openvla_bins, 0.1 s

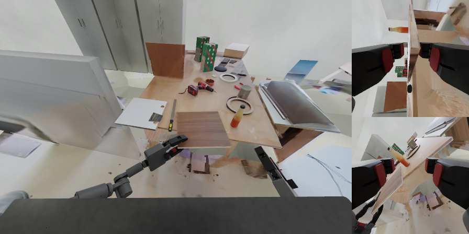R 507 221 687, 8 -57 82, 70 62 37, 106. L 62 171 851, 82 -36 45, -3 74 67, 57. Base. Head 0 46. Camera 737, -1 -71 -71

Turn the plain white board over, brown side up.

128 128 128 128 128 128 255 122 131 125 128 128 128 202 128 128 128 128 128
